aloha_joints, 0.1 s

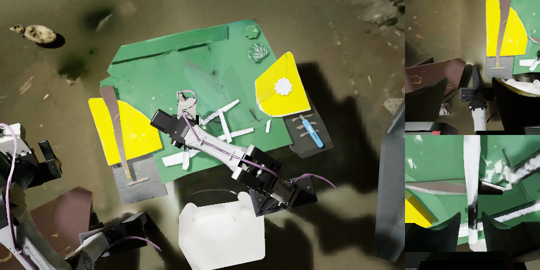R joints 46 120 88 -53 10 62, 278 -23 29, 20 -6 -98, -28 -96 0, 39. L joints 12 85 111 -88 6 10, 271 358 317, 48 0 -88, 1 -100 0, 86. Camera 163 -63 1210, 9 -2 -100, -25 -97 -1
[0.208, 1.483, 1.940, -1.536, 0.099, 0.177, 0.98, 0.804, 2.096, 1.543, -0.919, 0.181, 1.083, 0.45]

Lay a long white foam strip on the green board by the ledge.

[0.208, 1.483, 1.940, -1.536, 0.099, 0.177, 1.00, 0.805, 2.105, 1.515, -0.899, 0.181, 1.081, 0.45]
